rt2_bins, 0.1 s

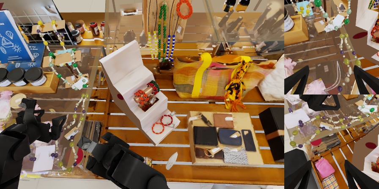R 313 -41 363, 43 63 -64, 87 -48 11, 59. L 423 130 354, 78 -18 -60, -24 -97 -3, 81. Camera 194 -187 889, 50 2 -87, 1 -100 -2

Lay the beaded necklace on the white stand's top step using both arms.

0 121 140 127 123 134 151 153 126 123 125 130 133 123 71
